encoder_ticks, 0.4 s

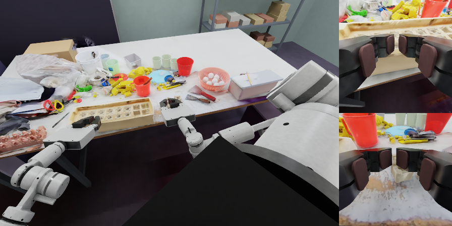R joints 107 -57 21 97 -40 -82 -76, 617 -534 66, 83 -41 -38, -45 -89 -3, 13. L joints -115 -98 146 -74 2 35 -23, 750 -120 103, 63 -62 -47, -69 -72 1, 22. Torso joints 328. Base. Head -42 48. Camera 45 -42 785, 50 -45 -74, -67 -74 -1
3268,1405,2291,3157,1590,1121,1185,13,745,932,3711,1202,2074,2444,1784,22,328,0,0,2048,1569,2593

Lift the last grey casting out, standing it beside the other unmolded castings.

3268,1405,2291,3152,1589,1123,1188,13,745,932,3711,1202,2074,2444,1784,22,328,0,0,2048,1569,2593
